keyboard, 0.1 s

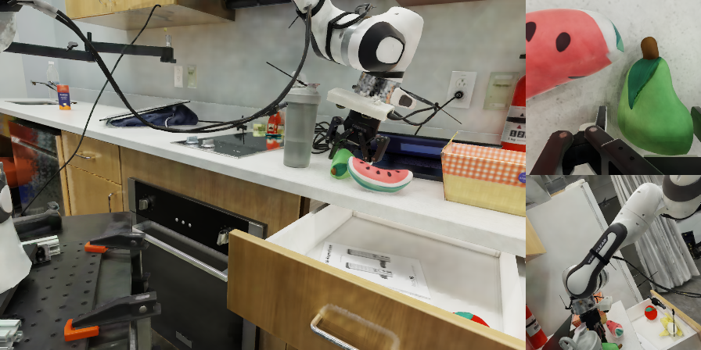R 214 176 748, -20 97 16, -74 -25 63, 79. Camera 205, 2 27 96, 100 -6 0

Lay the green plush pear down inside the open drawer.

> x41
